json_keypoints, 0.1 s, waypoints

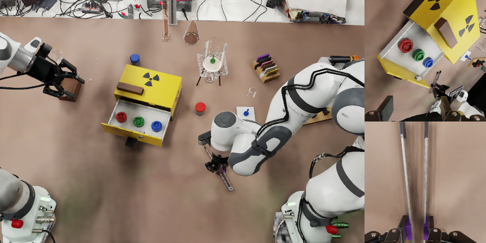R 154 -209 15, -19 -9 -98, 43 -90 0, 29. L 371 341 272, -14 -75 -64, 54 -60 59, 65. Camera -198 -30 1184, 44 -1 -90, 2 -100 2
{"right": {"points": [177.6, -197.9, 131.9, 143.9, -187.1, 14.7, 165.1, -231.1, 14.7]}, "left": {"points": [387.8, 431.7, 348.7, 394.3, 315.9, 296.4, 348.2, 366.8, 246.7]}}

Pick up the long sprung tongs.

{"right": {"points": [178.1, -196.9, 135.1, 144.9, -186.5, 17.7, 166.4, -230.1, 17.8]}, "left": {"points": [387.6, 432.0, 348.4, 394.3, 316.1, 296.4, 348.1, 366.5, 246.8]}}
